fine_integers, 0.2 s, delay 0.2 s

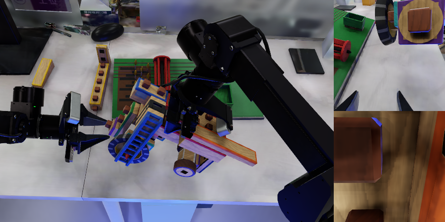R 328 -4 187, -14 41 -90, -98 4 18, 31. L 356 149 89, 17 -96 -21, -98 -18 1, 37. Camera -1 -2 701, 57 1 -82, 8 -100 4
32806,-394,18652,-19664,21286,6132,3128,35579,14866,8908,15107,-12472,12113,3711

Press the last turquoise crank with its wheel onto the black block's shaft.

30093,2686,28596,-15270,19613,13593,0,35592,14784,9577,15325,-11753,12289,3790
